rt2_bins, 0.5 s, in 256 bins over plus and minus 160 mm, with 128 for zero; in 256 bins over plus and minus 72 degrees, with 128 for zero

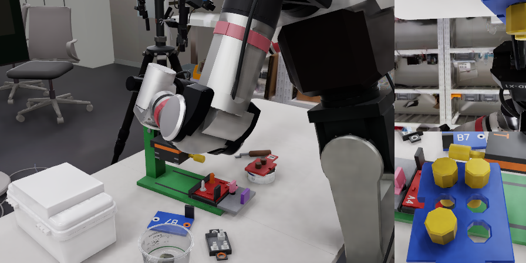R 318 -139 169, -22 79 -57, 96 27 1, 30. L 247 -31 257, -13 -94 -31, 99 -13 0, 26. Camera -308 795 590, 56 -73 -39, -79 -61 0

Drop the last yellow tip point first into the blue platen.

0 154 143 89 127 129 110 202 128 128 128 128 128 128 179
